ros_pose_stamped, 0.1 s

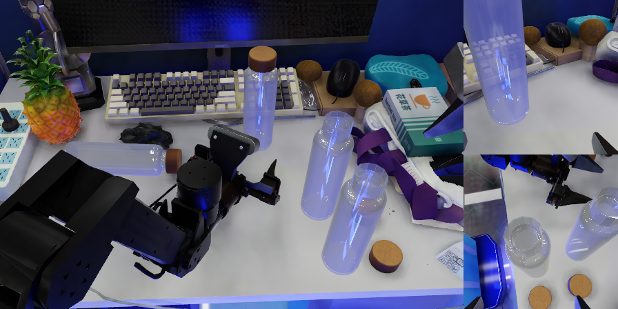R 298 -237 264, 15 69 -71, 97 -24 -3, 63. L 477 -32 84, 81 -57 -14, -58 -81 -1, 87. Camera -25 56 625, 69 -8 -72, -11 -99 0
right_pose: {position: {x: 0.2983, y: -0.2373, z: 0.2643}, orientation: {x: -0.732, y: -0.565, z: -0.293, w: 0.245}}
right_gripper: {position: 0.0627}
left_pose: {position: {x: 0.4772, y: -0.0324, z: 0.0840}, orientation: {x: 0.718, y: -0.235, z: 0.625, w: 0.196}}
left_gripper: {position: 0.0866}

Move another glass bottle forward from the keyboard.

right_pose: {position: {x: 0.2983, y: -0.2375, z: 0.2641}, orientation: {x: -0.732, y: -0.565, z: -0.293, w: 0.244}}
right_gripper: {position: 0.0638}
left_pose: {position: {x: 0.4883, y: -0.0282, z: 0.0850}, orientation: {x: 0.723, y: -0.214, z: 0.631, w: 0.182}}
left_gripper: {position: 0.0878}
